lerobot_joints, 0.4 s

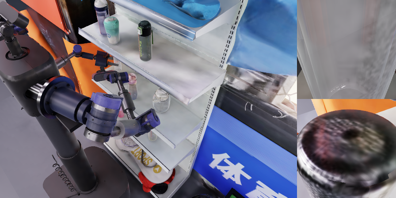R joints 137 -86 -140 -77 48 47 -3, 399 193 551, 23 82 -53, 93 -34 -12, 64. L joints 75 96 -107 -83 -50 49 63, 617 288 476, 71 -62 -32, -66 -75 1, 59. Camera -194 -886 1601, 47 47 -75, 71 -71 0
{"right_j1.pos": 136.7, "right_j2.pos": -86.5, "right_j3.pos": -139.7, "right_j4.pos": -77.3, "right_j5.pos": 48.2, "right_j6.pos": 46.9, "right_j7.pos": -3.3, "right_grip.pos": 72, "left_j1.pos": 74.8, "left_j2.pos": 95.5, "left_j3.pos": -107.5, "left_j4.pos": -83.4, "left_j5.pos": -50.4, "left_j6.pos": 48.6, "left_j7.pos": 62.7, "left_grip.pos": 66}

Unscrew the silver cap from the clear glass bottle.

{"right_j1.pos": 137.4, "right_j2.pos": -92.2, "right_j3.pos": -141.7, "right_j4.pos": -65.2, "right_j5.pos": 24.1, "right_j6.pos": 41.4, "right_j7.pos": 19.3, "right_grip.pos": 27, "left_j1.pos": 74.8, "left_j2.pos": 95.5, "left_j3.pos": -107.5, "left_j4.pos": -83.4, "left_j5.pos": -50.4, "left_j6.pos": 48.6, "left_j7.pos": 62.7, "left_grip.pos": 21}
